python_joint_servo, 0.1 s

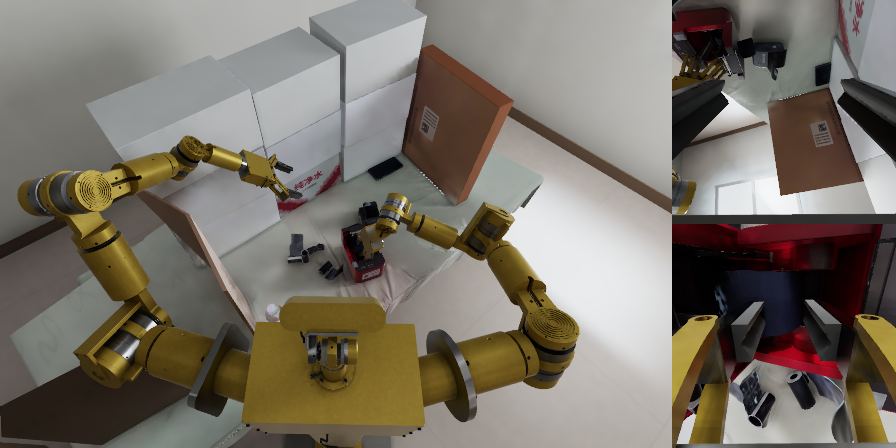R joints -22 79 26 -76 46 90 139, 496 -82 80, 34 15 -93, -87 -32 -38, 35. L joints -69 74 94 -100 -32 -37 93, 562 139 382, 35 -56 -75, 92 35 17, 90. Camera -193 -15 1255, 56 2 -83, 2 -100 -1
right.servo_j([-0.391, 1.381, 0.452, -1.328, 0.804, 1.566, 2.430])
right.gripper.move(0.035)
left.servo_j([-1.204, 1.286, 1.642, -1.743, -0.558, -0.641, 1.622])
left.gripper.move(0.090)

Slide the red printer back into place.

right.servo_j([-0.385, 1.376, 0.439, -1.386, 0.783, 1.582, 2.464])
right.gripper.move(0.000)
left.gripper.move(0.091)
